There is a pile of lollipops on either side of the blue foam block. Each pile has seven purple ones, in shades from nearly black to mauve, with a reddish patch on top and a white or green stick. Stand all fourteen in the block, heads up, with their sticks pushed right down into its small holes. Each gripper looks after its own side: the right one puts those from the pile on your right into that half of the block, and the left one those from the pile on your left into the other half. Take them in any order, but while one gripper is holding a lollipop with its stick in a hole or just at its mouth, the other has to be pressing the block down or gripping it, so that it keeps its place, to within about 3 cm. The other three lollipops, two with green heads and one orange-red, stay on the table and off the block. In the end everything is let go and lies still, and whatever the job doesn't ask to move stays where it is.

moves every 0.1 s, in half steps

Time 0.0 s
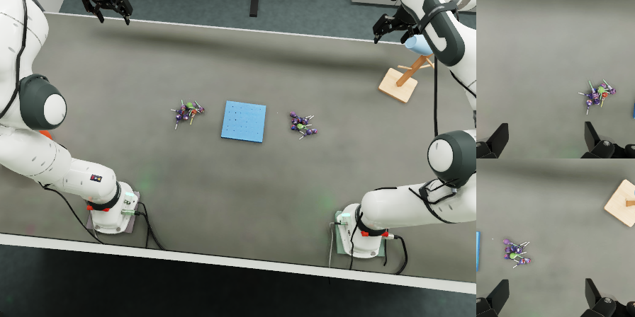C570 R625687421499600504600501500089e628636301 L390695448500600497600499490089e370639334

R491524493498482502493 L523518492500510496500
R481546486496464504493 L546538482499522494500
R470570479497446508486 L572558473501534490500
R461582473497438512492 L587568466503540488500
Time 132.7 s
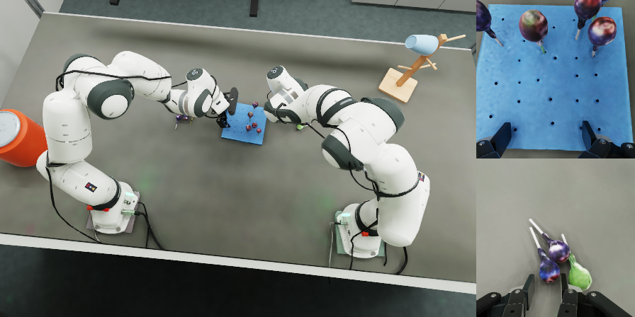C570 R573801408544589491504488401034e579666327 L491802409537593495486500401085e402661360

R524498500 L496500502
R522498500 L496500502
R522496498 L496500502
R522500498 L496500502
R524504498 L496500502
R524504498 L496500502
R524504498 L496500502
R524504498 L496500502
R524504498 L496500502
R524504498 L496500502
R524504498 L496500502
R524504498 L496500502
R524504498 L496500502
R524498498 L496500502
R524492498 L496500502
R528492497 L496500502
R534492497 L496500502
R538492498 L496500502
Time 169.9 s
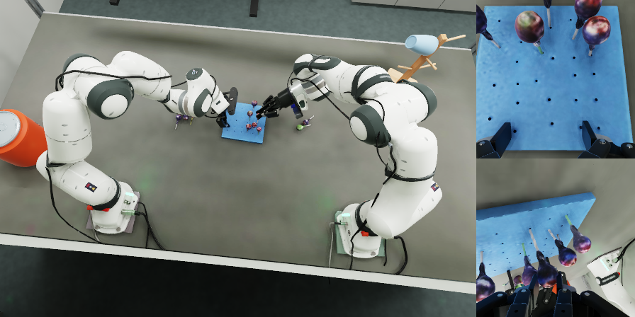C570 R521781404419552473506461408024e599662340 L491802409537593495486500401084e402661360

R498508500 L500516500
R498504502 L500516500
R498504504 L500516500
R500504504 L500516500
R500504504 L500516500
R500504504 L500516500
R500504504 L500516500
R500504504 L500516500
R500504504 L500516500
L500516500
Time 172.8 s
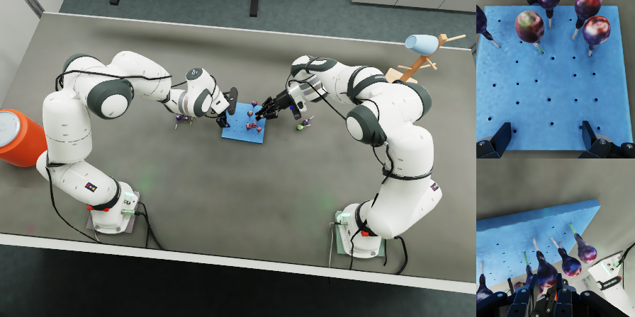C570 R521784404420553471506460408024e598664341 L491802409537593495486500401084e402661360

L500516500
L500516500
R498500500502500502514 L500516500
R498498500502500502508 L500516500
R510478503500500502508 L500516500
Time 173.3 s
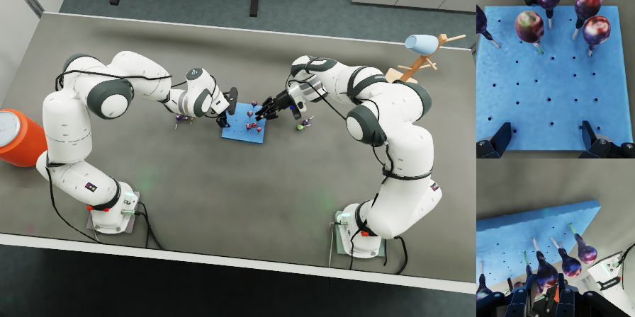C570 R521785404420553471507461408031e598664341 L491802409537593495486500401084e402661360

R523460508 L500516500
R547436510512496495500 L500516500
R567412510521490488500 L500516500
R586408496542478472500 L500516500
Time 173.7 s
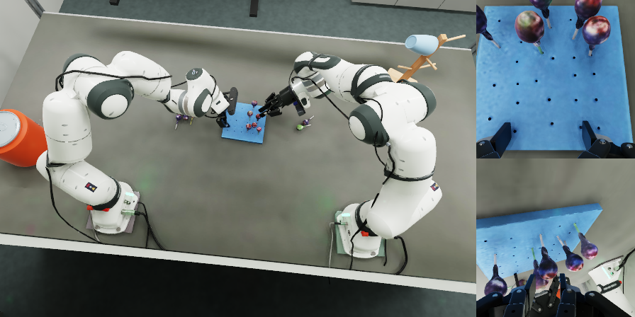C570 R526781408423558473508467406032e600661339 L491802409537593495486500401084e402661360

R593416481556468459500 L500516500
R593430465566460450505 L500516500
R588440452567454446505 L500516500
R588454450563450446506 L500516500
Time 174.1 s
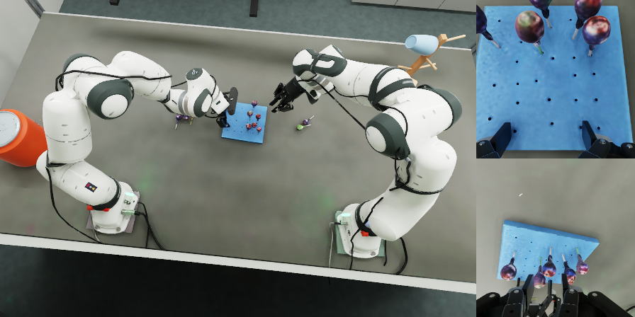C570 R539772408447583483523495403036e604650326 L491802409537593495486500401084e402661360

R592466451561448446500 L500516500
R596480455557446444500 L500516500
R597490459555446445500 L500516500
R591502459553448447500 L500516500
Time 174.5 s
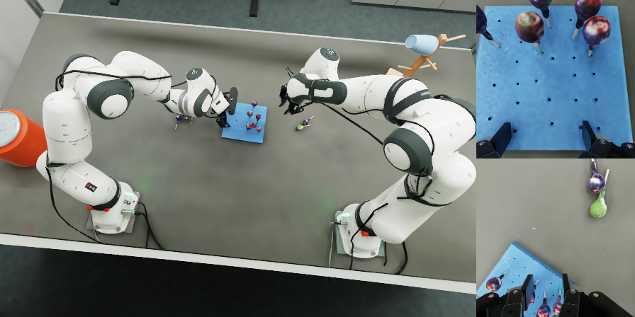C570 R551771406478598500552512416038e608643315 L491802409537593495486500401084e402661360

R587512462551450449500 L500516500
R577520463548456455500 L500516500
R569524463543460462500 L500516500
R561522464537464466500 L500516500
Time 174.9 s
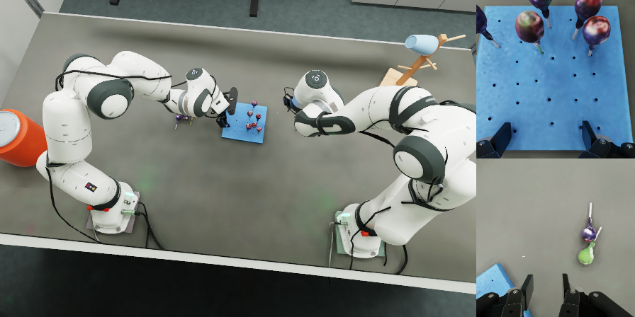C570 R562776404503597524575514435038e610641310 L491802409537593495486500401084e402661360

R557522467533468467500 L500516500
R553520469531468465500 L500516500
R552522471531468465500 L500516500
R558532476532466455500 L500516500
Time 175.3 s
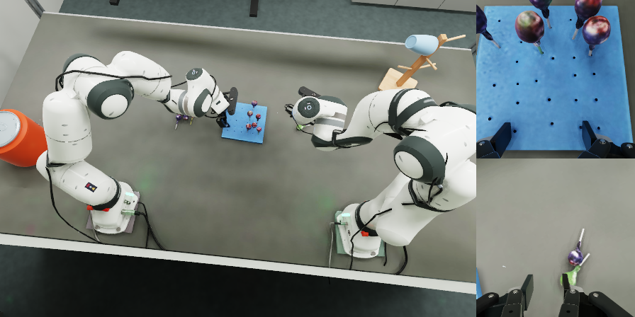C570 R570781401516589543588507453038e610641310 L491802409537593495486500401084e402661360

R570544479535466446500 L500516500
R562552494528474455500 L500516500
R545558506519484468500 L500516500
R529542511510492483500 L500516500
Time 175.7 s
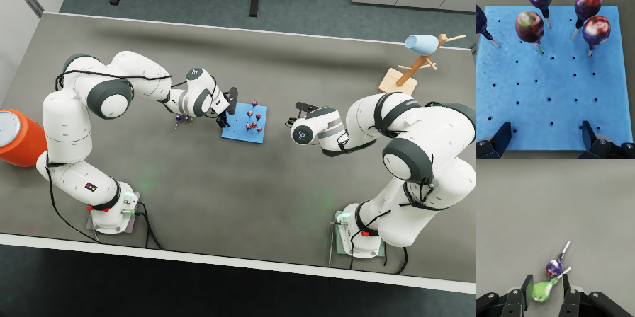C570 R578788399527579556594492466038e604643311 L491802409537593495486500401084e402661360

R520520516507498491500e478514518 L500516500
R510502517506500495500 L500516500
R503492514 L500516500
R503488510 L500516500
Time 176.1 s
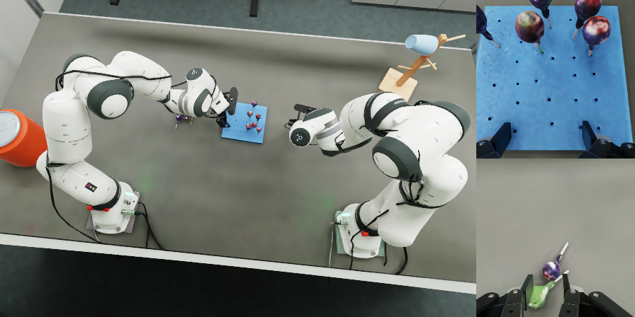C570 R579791400529577557594490467038e601645313 L491802409537593495486500401084e402661360

R505490506 L500516500
R506492503 L500516500
R508492503 L500516500
R508492503 L500516500
R508492503 L500516500
R508492503 L500516500
R508492503 L500516500
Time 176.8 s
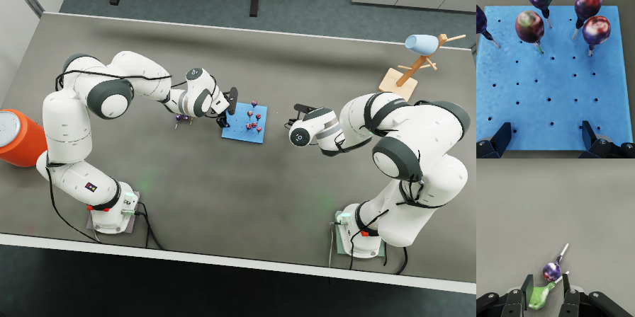C570 R579791401529577557594489467038e601645313 L491802409537593495486500401084e402661360

R506492503 L500516500
R502492502 L500516500
R500492500 L500516500
R498492498 L500516500
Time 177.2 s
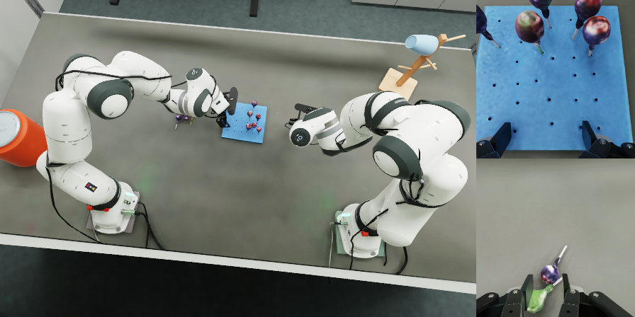C570 R580791401529576557594489466038e601645314 L491802409537593495486500401084e402661360

R498492498 L500516500
R498492498 L500516500
R500492498 L500516500
R500492498 L500516500
R500494498 L500516500
R502496496 L500516500
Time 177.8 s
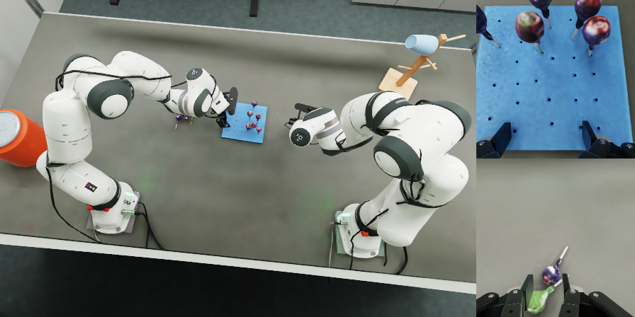C570 R579790402529576558594490466038e602645314 L491802409537593495486500401084e402661360

R502496496 L500516500
R502498496 L500516500
R502498496 L500516500
R505508506490500503500 L500516500
R507520515480500506500 L500516500
R510534521477498508500 L500516500
R510544525478498506500 L500516500
R506544520484500503500 L500516500
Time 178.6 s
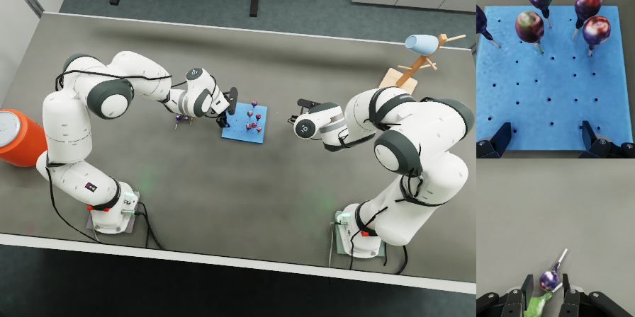C570 R582792404526581552594491467038e603645316 L491802409537593495486500401084e402661360

R501548514488500501500 L500516500
R495548511490500501500 L500516500
R495544509492500501500 L500516500
R497542510494500501500 L500516500
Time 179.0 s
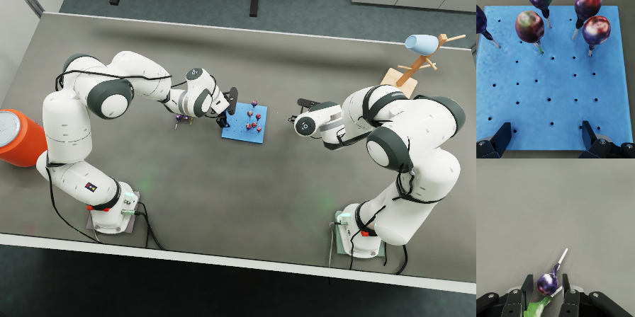C570 R582796406526582550594490468038e600647319 L491802409537593495486500401084e402661360

R497538510 L500516500
R497534510 L500516500
R497532510 L500516500
R499532510 L500516500
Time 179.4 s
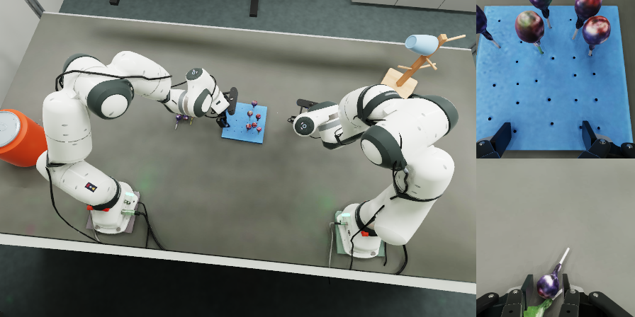C570 R582798407527582550594489468038e598649321 L491802409537593495486500401084e402661360

R499528508 L500516500
R499524508 L500516500
R499520506 L500516500
R497518506 L500516500
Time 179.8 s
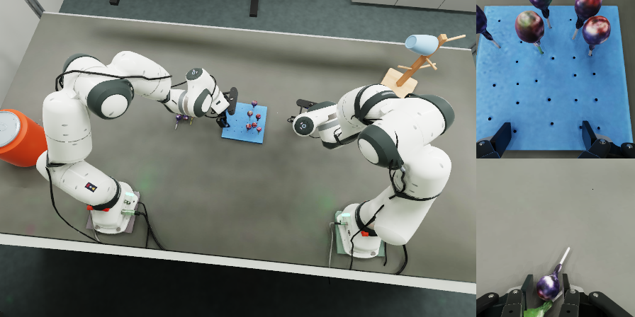C570 R583800407527583549594489467038e597650322 L491802409537593495486500401084e402661360

R496516504 L500516500
R496516504 L500516500
R498516504 L500516500
R498516504 L500516500
R498516504 L500516500
R498516504 L500516500
R498516504 L500516500
R499514506 L500516500
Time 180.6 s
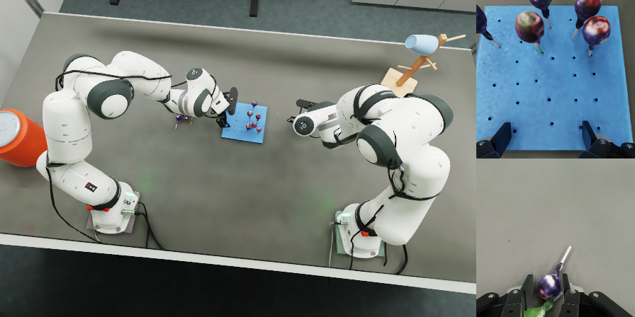C570 R582801407526583549594490467038e596651322 L491802409537593495486500401084e402661360

R501510506 L500516500
R498506504 L500516500
L500516500
L500516500
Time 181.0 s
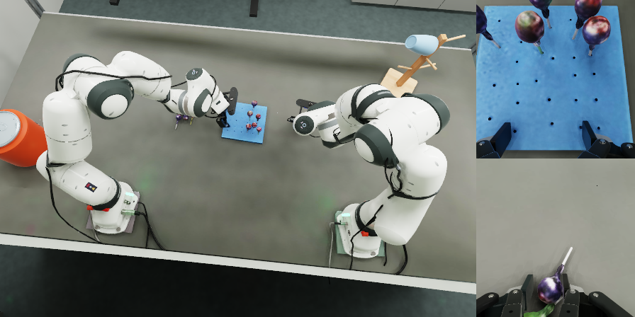C570 R582801408526583549594490467038e595651323 L491802409537593495486500401084e402661360

L500516500
L500516500
R498500498500500500461 L500516500
R498500498500500500461 L500516500
R500500498500500500462 L500516500
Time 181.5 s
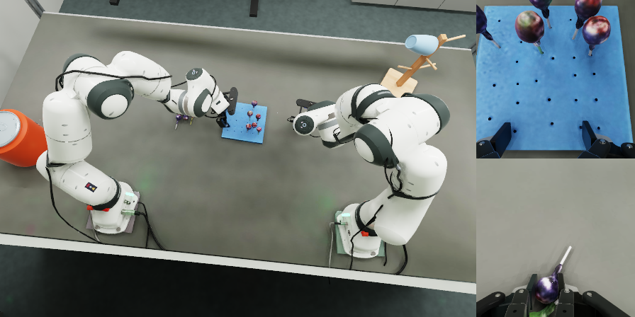C570 R582801408526583549594490467028e595652323 L491802409537593495486500401084e402661360

R500500498500500500472 L500516500
R500500498500500500472 L500516500
R500500498500500500472 L500516500
L500516500
L500516500
L500516500
L500516500
L500516500
L500516500
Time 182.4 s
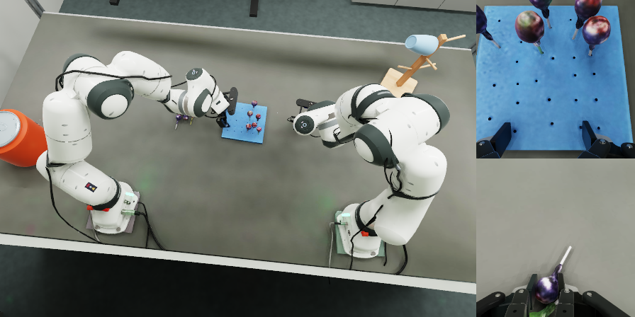C570 R582801408526583549594490467028e595652323 L491802409537593495486500401084e402661360

L500516500
L500516500
L500516500
L500516500
L500516500
L500516500
R500482496 L500516500
R499462494 L500516500
R489434495497500506490 L500516500
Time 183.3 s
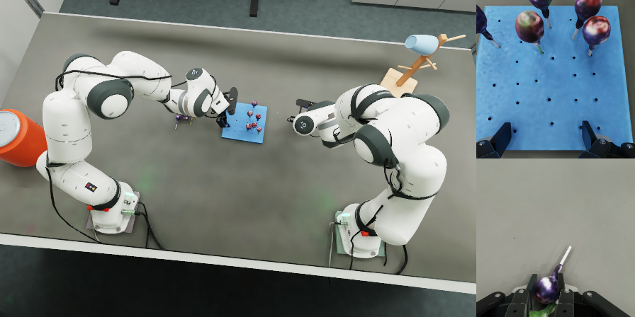C570 R581801408525584549594490468028e596651323 L491802409537593495486500401084e402661360

R482406496493502513490 L500516500
R464394499486504527490 L500516500
R450392501480506542490 L500516500
R448410501476506548490 L500516500
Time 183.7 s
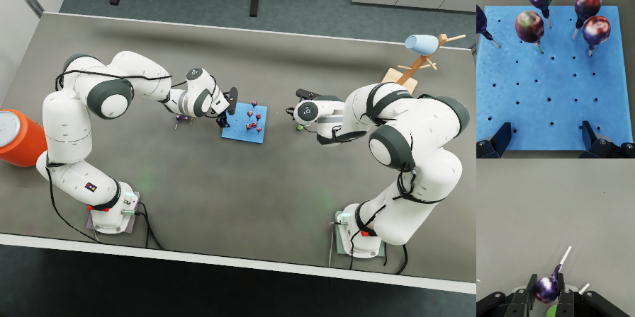C570 R574790410515589543594501465028e603646319 L491802409537593495486500401084e402661360

R452428504476506548490 L500516500
R458444504478506542490 L500516500
R460454502479504538490 L500516500
R458458502479504538490 L500516500
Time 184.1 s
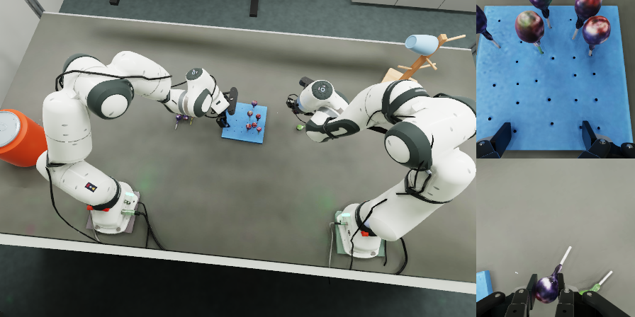C570 R566783412496595531590517459028e610644319 L491802409537593495486500401085e402661360

R456456506479504538490 L500516500
R449454515478504542490 L500516500
R442452522474506545490 L500516500
R420454528465506555490 L500516500
